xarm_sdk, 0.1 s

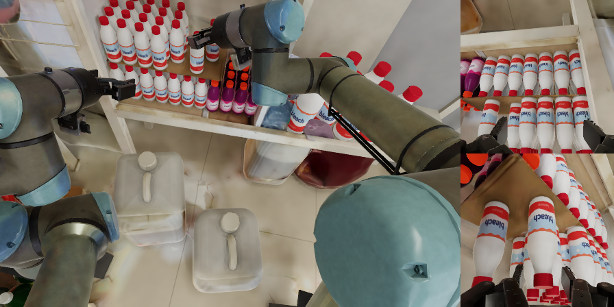R 581 171 730, 41 68 -62, -86 52 0, 48. L 376 309 713, 82 -1 -57, -1 100 -3, 88. Camera -6 -8 1201, 49 0 -87, 25 -96 14
right.set_servo_cartesian([581.2, 170.8, 730.2, 179.7, 51.9, -121.4])
right.set_gripper_position(468)
left.set_servo_cartesian([376.2, 309.4, 712.8, -176.6, 54.9, -176.5])
left.set_gripper_position(850)

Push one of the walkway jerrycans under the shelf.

right.set_servo_cartesian([574.9, 161.4, 742.6, 180.2, 51.8, -120.9])
right.set_gripper_position(470)
